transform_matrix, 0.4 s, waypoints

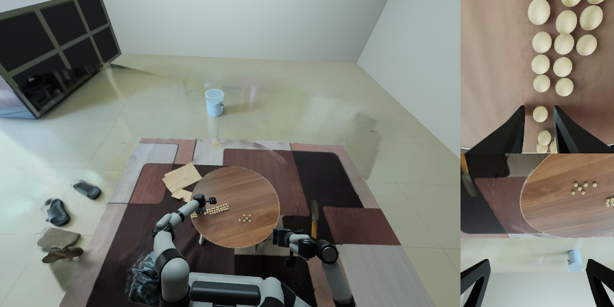R 278 -256 335, 57 -2 -82, 1 100 -2, 89. L 515 195 15, 0 -1 -100, -93 -37 1, 26. Camera -82 5 1218, 69 1 -72, 6 -100 4
right matrix: -0.819 0.012 0.574 0.278 0.001 1.000 -0.021 -0.256 -0.574 -0.016 -0.818 0.335; gripper: 0.089
left matrix: 0.372 -0.928 -0.003 0.515 -0.928 -0.372 -0.008 0.195 0.006 0.006 -1.000 0.015; gripper: 0.026

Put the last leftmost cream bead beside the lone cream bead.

left matrix: 0.375 -0.927 -0.010 0.514 -0.927 -0.375 -0.009 0.194 0.005 0.012 -1.000 0.015; gripper: 0.002
